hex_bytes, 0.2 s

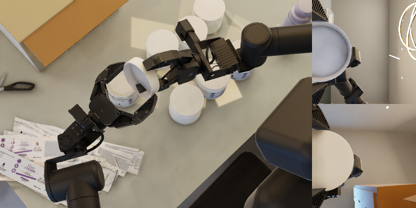R -48 911 369, -90 -25 -36, -19 96 -18, 100. L -24 912 386, 73 -18 66, 67 1 -74, 108. Camera 1214, 0 95 32, 100 0 0

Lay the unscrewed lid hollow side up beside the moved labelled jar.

80080080080080080073B800800800800800800097
